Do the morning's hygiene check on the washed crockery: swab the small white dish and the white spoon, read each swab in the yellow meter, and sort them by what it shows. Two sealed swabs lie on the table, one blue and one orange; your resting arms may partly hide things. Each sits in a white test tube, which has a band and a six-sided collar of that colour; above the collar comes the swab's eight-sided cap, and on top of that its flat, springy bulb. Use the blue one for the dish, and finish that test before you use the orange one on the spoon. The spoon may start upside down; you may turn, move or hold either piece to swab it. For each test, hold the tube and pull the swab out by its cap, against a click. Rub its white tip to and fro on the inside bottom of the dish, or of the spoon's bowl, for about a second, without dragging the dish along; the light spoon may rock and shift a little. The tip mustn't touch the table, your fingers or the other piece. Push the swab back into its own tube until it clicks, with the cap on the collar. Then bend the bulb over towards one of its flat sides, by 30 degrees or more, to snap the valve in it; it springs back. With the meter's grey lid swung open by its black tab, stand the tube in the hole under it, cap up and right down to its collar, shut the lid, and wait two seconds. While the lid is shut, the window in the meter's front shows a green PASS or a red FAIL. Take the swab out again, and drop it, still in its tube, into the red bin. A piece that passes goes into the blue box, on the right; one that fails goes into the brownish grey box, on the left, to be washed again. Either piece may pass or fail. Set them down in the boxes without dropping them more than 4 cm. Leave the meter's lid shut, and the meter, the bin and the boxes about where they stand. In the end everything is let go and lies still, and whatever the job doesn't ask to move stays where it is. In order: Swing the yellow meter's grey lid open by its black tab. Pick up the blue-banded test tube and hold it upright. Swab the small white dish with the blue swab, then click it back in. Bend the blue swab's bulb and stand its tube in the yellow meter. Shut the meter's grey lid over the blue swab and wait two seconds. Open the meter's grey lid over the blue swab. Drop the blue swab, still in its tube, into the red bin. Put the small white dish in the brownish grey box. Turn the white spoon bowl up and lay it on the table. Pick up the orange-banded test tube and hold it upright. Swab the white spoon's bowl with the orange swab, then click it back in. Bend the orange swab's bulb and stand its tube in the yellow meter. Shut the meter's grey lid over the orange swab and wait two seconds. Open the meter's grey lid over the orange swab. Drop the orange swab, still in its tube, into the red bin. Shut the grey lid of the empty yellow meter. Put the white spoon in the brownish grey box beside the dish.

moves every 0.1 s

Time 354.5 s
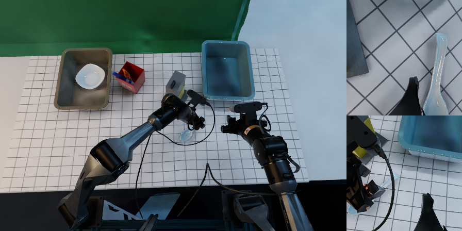C571 R553674304490577563599500515039 L522709311535593511574480435061

L503492498
L503493498
L502495498
L501497498
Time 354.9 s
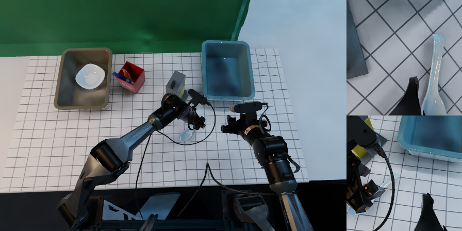C571 R553674304490577563599500515039 L522708311535593511573480434061

L501497499
L501497499
L501498499
L501498499
L501498499
L501498499
L501498499
L501498499
L501498499
L501498499
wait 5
L503507499500502499465
L506515498500505500465
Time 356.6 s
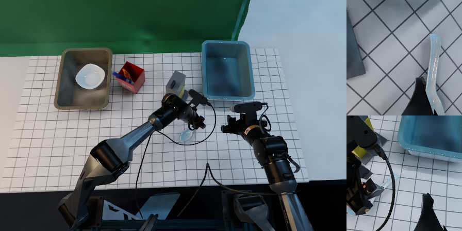C571 R553674304490577563599500515039 L523708310536593510572480433040

L508523498499506501478
L508528499499505503495
L507526500499504503500
L505521499498504503500
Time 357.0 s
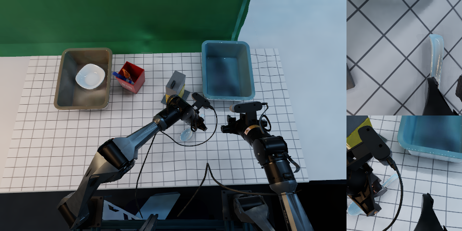C571 R553674304490577563599500515039 L526715310534594507568480430027

L502514499499503503500
L500513499498501503500
L500513500498500504500
L500514500497500505500
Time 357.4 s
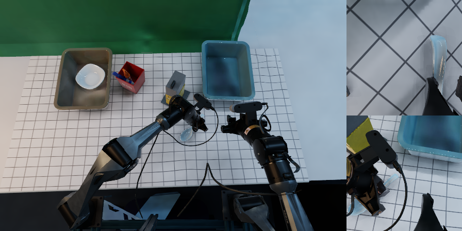C571 R553674304490577563599500515039 L527717310533594504567480429027

L499515500497500505500
L498515500497500506500
L497514500497500505500
L497511500498500504500
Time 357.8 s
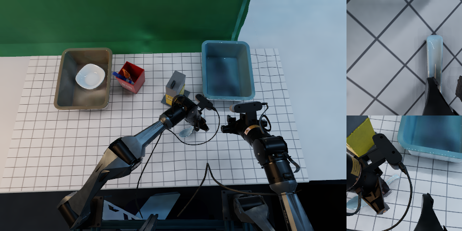C571 R553674304490577563599500515039 L527720310530595501567480429027

L496509500499499503500
L496509501500499503500
L496509501
L496509500
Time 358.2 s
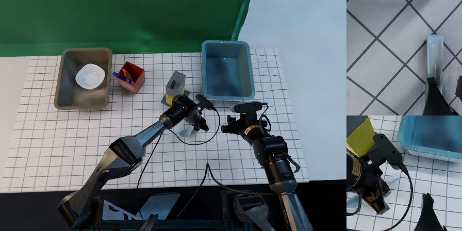C571 R553674304490577563599500515039 L527720310529596501568480429027

L496509500
L496509500
L496509500
L496509500
L496509500
L496509500
L496509500
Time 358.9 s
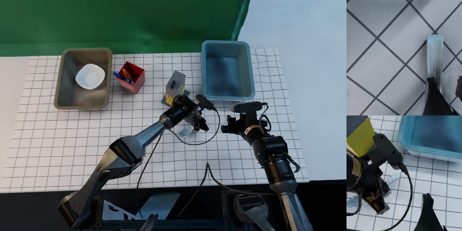C571 R553674304490577563599500515039 L527720310529596501568481429027

L497509500
L498507500
L499506500
L499506500
L499506500
L499506500
L499506500
L499505500
L499505500
L499506500
L499505500
L499505500
L499506500
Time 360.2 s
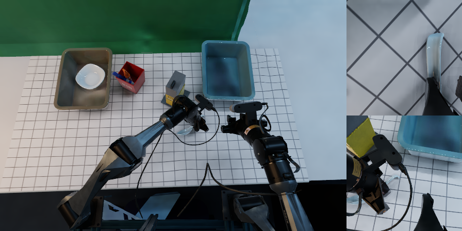C571 R553674304490577563599500515039 L527720310528596502568481429027

L498501501500500499510
L498497502501500498510
L496489503503500496506
L496480505505500493500
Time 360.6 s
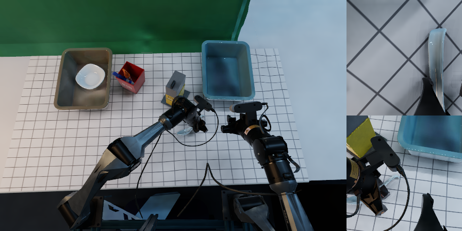C571 R553674304490577563599500515039 L525721309528596502568482429036

L498475508506500492500
L501471509506500491500
L502477508504499493500
L501484507503499495500
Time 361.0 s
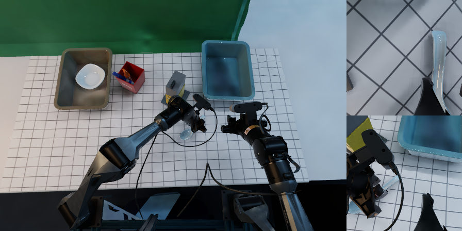C571 R553674304490577563599500515039 L525716309533594506567482428036

L501489506502499496500
L501491505501500496500
L501490506501500496500
L502490506501499497500
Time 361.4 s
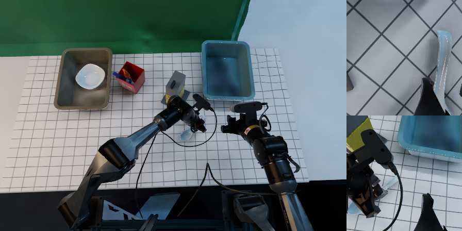C571 R553674304490577563599500515039 L525716309533594506566481428036

L502490506502499497500
L502489505502499497500
L501490506502499497500
L501490506502499497500
L501490506502499497500
L501490506502499497500
L501490506502499497500
L501489506502499497500
L501489506502499497500
L501489507502499497500
L501490506501499497500
L501490506501499497500
L501490506502499497500
L501490505502499497500
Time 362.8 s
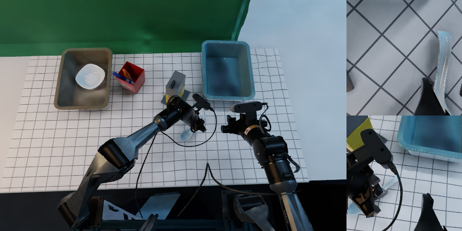C571 R553674304490577563599500515039 L525716309534594506566481428036

L501490506501499497500
L501490506501499497500
L502489506502500497500
L502490505501500497500
L502490505501499497500
L503492505504499500500
L504494504507498503500
L506500503511497508500
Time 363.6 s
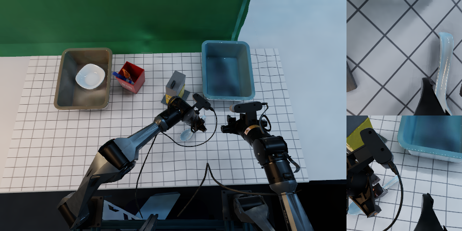C571 R553674304490577563599500515039 L525716310531594510568485428036

L508506501514496511500
L506505500510497509500
L503505501506498505500
L501504504503499501500
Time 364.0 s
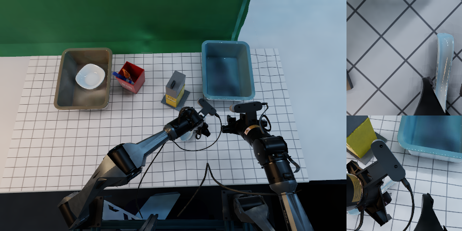C571 R553674304490577563599500515039 L527719309521596520570500428036

L500503506
L501504505
L502503504
L502503504
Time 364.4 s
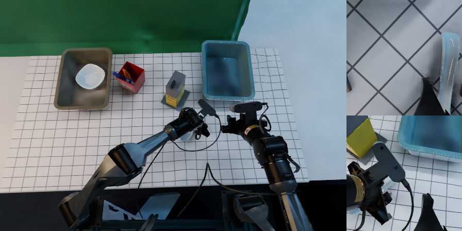C571 R553674304490577563599500515039 L527721309520596520570500428036

L502504504
L502505504
L501503504
L501500504
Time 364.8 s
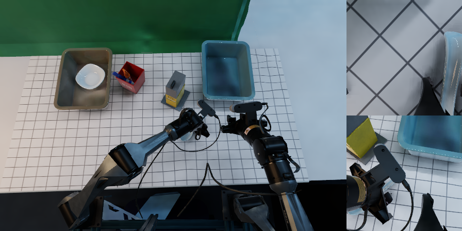C571 R553674304490577563599500515039 L527723309521596520570500428036

L501498504
L501498504
L501498504
L501498504
L501498504
L501498504
L501498503
L500499503
L500499503
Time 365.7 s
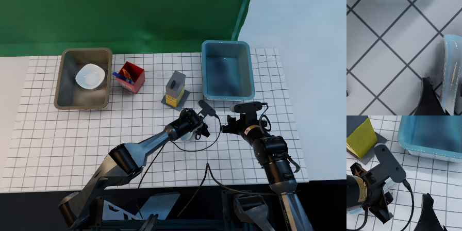C571 R553674304490577563599500515039 L527723310521595521570500428036

L499499502
L499499502
L499499502
L499499502
L499499502
L499499502
L499499502
L499499501
L500499501500499500464
L500499501500499500464
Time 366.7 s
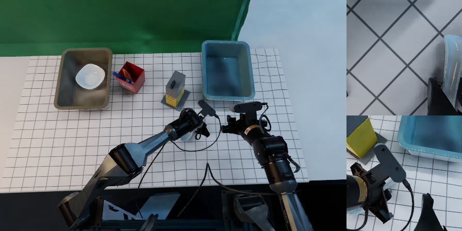C571 R553674304490577563599500515039 L527723310521595521570500429017

L500499501500499500479
L499499501500500500488
L499499501500500500488
L500499501500500500488
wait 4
L500492500
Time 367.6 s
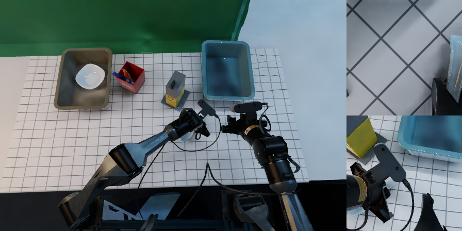C571 R553674304490577563599500515039 L528723310521595521570500429013

L499484500
L496469500
L492457499
L480455499499500501490
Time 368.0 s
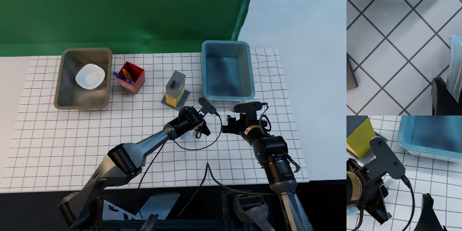C571 R553674304490577563599500515039 L526716310520596521571501429013

L470460500499501501490
L462468500498501502490
L472481498497500502490
L471484496
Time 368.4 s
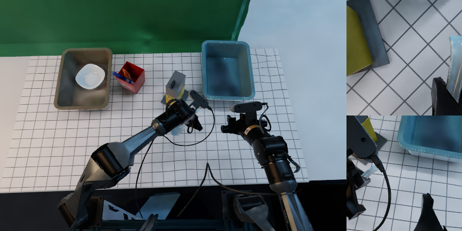C571 R553674304490577563599500515039 L516706311519596521571502430013

L466484496
L462481495
L472483499
L472482500500499497490
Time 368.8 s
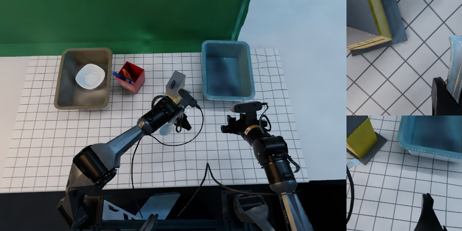C571 R553674304490577563599500515039 L505702310517597519571501430013

L469482499500499496490
L464479498501498496490
L473482499501499497490
L473482499502498496490
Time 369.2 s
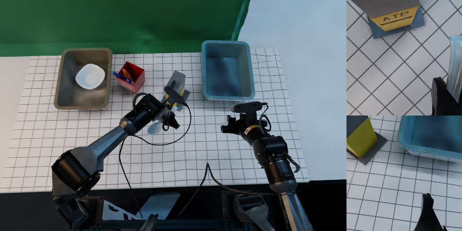C571 R553674304490577563599500515039 L493696310519596520573500431013

L470482499502498496490
L465481498503498496490
L473484499502498496490
L472484500503497496490
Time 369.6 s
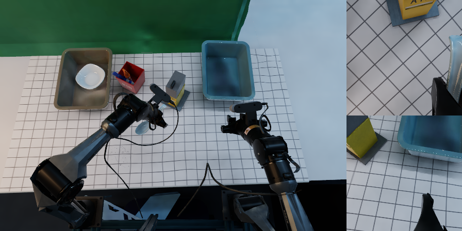C571 R553674304490577563599500515039 L483691310520595523575500434013

L469483499504497495490
L464480499505496495490
L473484500504497496490
L473485502505496496490
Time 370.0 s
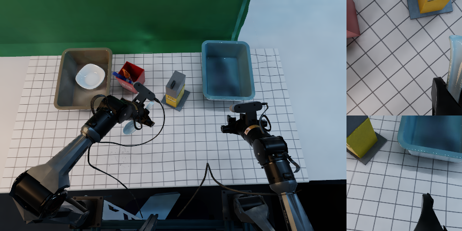C571 R553674304490577563599500515039 L472686310522593529578501437013

L469486504506495496490
L463484505507494496490
L473487504506495497490
L473489508505495497490
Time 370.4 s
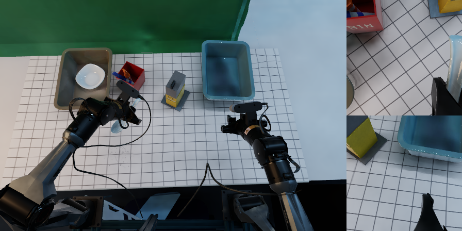C571 R553674304490577563599500515039 L461682312522591536582503443013

L470491512505494497490
L464490515506493497490
L473492510505495497490
L475494513505495498490
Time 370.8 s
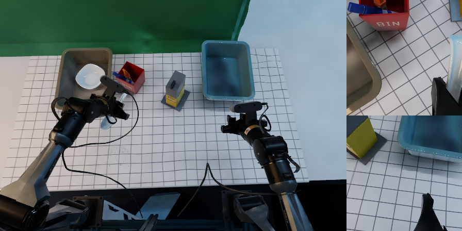C571 R553674304490577563599500515039 L450680316520589542586505449013

L473496518504494498490
L468497522505492498490
L476497518504494498490
L477499521504495499490
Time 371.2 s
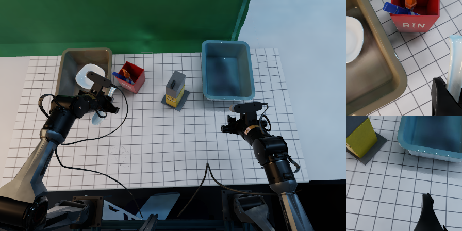C571 R553674304490577563599500515039 L440680322517587547590506456013

L476501525504495499490
L472501531505494499490
L479500524504495499490
L479499525504496499490
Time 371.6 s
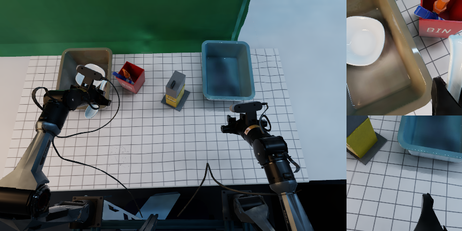C571 R553674304490577563599500515039 L431682330513586550592508462013

L476499527505496500490
L472500531506495500490
L479499524505496500490
L478499525505497500490
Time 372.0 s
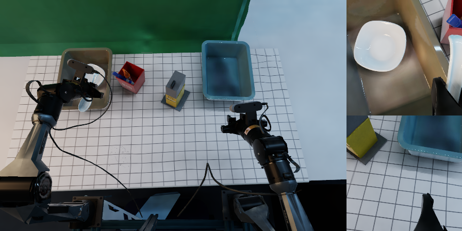C571 R553674304490577563599500515039 L422683337510584554594511467013

L476499528505497500490
L471499532506496500490
L478499525505497500490
L478499524506497500490
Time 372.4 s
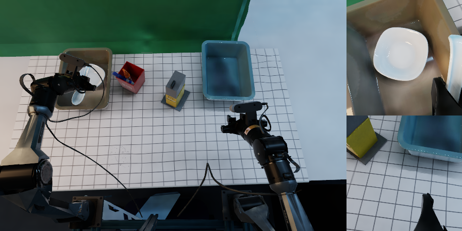C571 R553674304490577563599500515039 L413684346506582557595513471013

L476500527507497501490
L471501531507496501490
L479500524506497501490
L487512516505499500490
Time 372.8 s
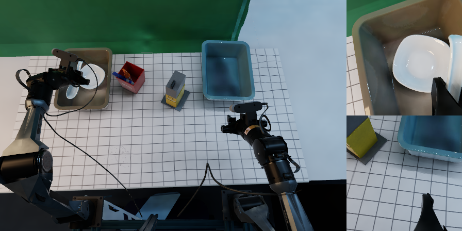C571 R553674304490577563599500515039 L404686353503579561595516475013

L494525511504500500490
L496530509503499500490
L498537505
L499536502
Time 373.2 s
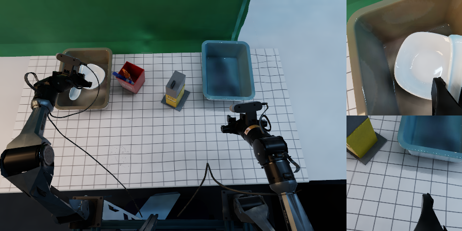C571 R553674304490577563599500515039 L403697355502578563595518475013

L500533502
L501524501
L501519501
L501516501
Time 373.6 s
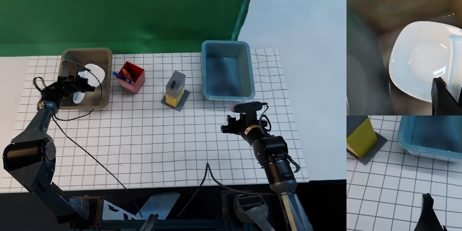C571 R553674304490577563599500515039 L402705356502578563595518475013

L501515501
L502514500
L502512500
L502509500
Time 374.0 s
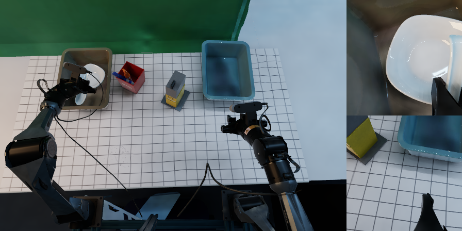C571 R553674304490577563599500515039 L402710356502577563595518475013

L502508500
L502508499
L502509499
L502508499
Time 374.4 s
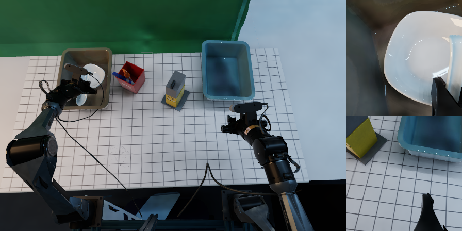C571 R553674304490577563599500515039 L402712356502577564595518475013

L502505499
L502502500
L502501500
L502501499
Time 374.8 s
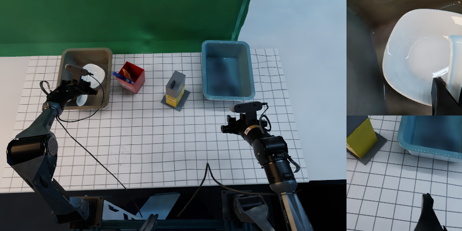C571 R553674304490577563599500515039 L402713356502577563595518475013

L502500499
L502500500
L502500500
L502500499
L502500499
L502500500
L502500500
L502500499
L502500499
L502500500
L502501499
L502500499
L502500500
L502500499
L502500499
L502500499
L502500499
L502500499
L502500500
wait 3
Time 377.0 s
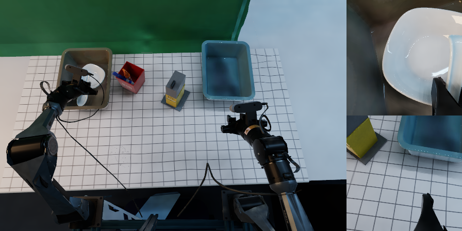C571 R553674304490577563599500515039 L402713356502577564595517476013

L500499500500500499524
L500499500500500499524
L501499500500501500518
hold
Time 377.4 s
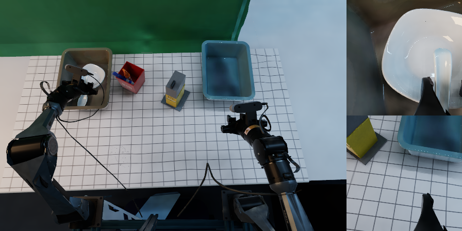C571 R553674304490577563599500515039 L402713356502577564596517476035

hold
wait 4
L500495497
L500489495
L501471492
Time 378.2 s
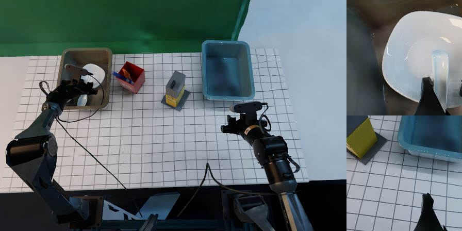C571 R553674304490577563599500515039 L403711355503577564595517475035

L501456488
L500443486
L499434486
L499440472
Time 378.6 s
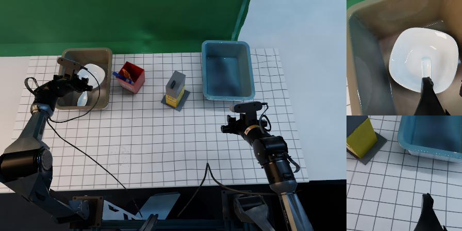C571 R553674304490577563599500515039 L404693351504577564595517474035

L499448458500498500500
L499467458
L499484465
L499494474
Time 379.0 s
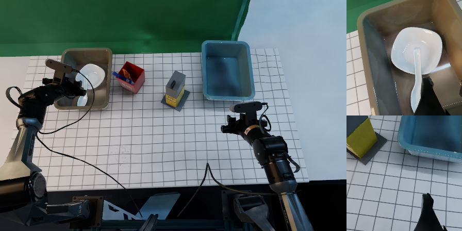C571 R553674304490577563599500515039 L405680339503576565595517475036

L498497480499498500500
L498497484
L497498487
L497498489
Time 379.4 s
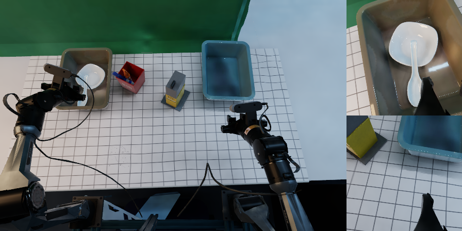C571 R553674304490577563599500515039 L406679335503576565595517476036

L497498489
L497498489
L497498489
L497499492
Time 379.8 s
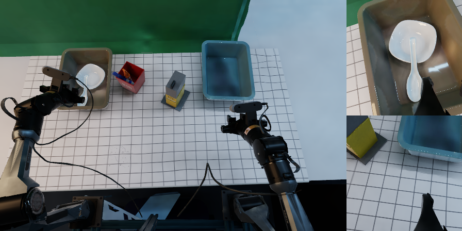C571 R553674304490577563599500515039 L406678332503576565596517476036

L498500495
L498501496
L497501497
L497501497
L497501497
L497501497
L498501497
L497501497
L497501498
L498501498
L498501498
L497501498
L498501498
L498501498
L498501498
L497501498
L498501498
L498501498
L498501498
L498501498
L498501498
L498501498
L498501498
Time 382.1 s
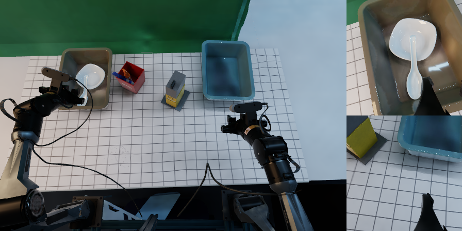C571 R553674304490577563599500515039 L405678331502576565596517476036

hold
hold
hold
hold
